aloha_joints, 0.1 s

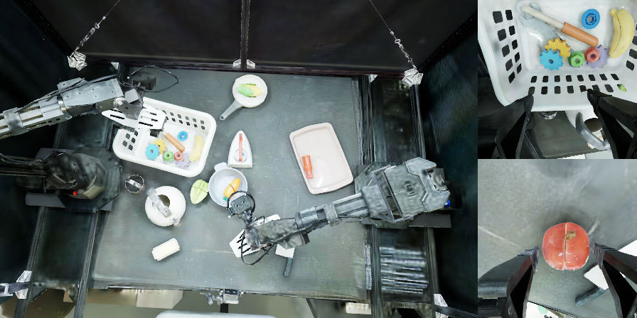R joints 19 22 8 0 59 77, -153 -67 35, 0 0 -100, 55 -84 0, 59. L joints 29 -20 31 0 79 -51, 114 262 172, 0 1 -100, -19 -98 -1, 60. Camera -164 -11 962, 26 1 -97, 5 -100 0
[0.511, -0.342, 0.549, 0.007, 1.371, -0.889, 0.99, 0.336, 0.390, 0.134, 0.000, 1.025, 1.347, 0.99]

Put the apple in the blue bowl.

[0.511, -0.342, 0.549, 0.007, 1.371, -0.889, 1.00, 0.338, 0.397, 0.149, 0.001, 1.007, 1.355, 1.00]
